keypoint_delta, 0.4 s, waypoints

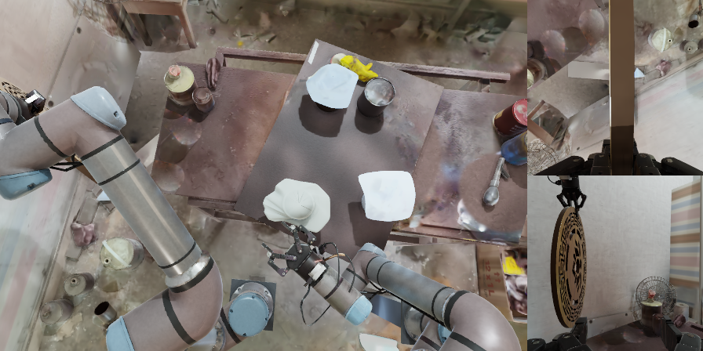R 27 975 61, -74 7 67, 67 0 74, 76. L -523 710 294, -31 91 28, -68 0 -73, 19. Camera 2103, 0 97 23, 100 0 0

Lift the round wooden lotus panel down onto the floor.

R500500500503500503497500497 L400649475516486558496486522
